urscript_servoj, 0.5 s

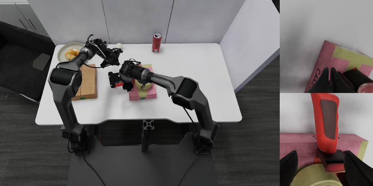R joints 60 122 -103 -16 62 -38, 294 85 141, 31 11 -94, 92 21 33, 60. L joints -16 109 -83 -22 50 -32, 416 136 140, 22 -37 -90, 46 -78 43, 0. Camera -187 14 934, 46 -1 -89, 0 -100 1
servoj([1.0503, 2.1209, -1.8028, -0.2810, 1.0753, -0.6703]) # right
rq_move(103) # right
servoj([-0.2870, 1.9088, -1.4468, -0.3818, 0.8683, -0.5640]) # left
rq_move(255) # left

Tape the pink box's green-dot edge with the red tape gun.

servoj([1.0379, 2.1553, -1.7932, -0.3304, 1.0124, -0.7057]) # right
servoj([-0.2516, 1.9157, -1.4951, -0.3399, 0.8815, -0.6397]) # left
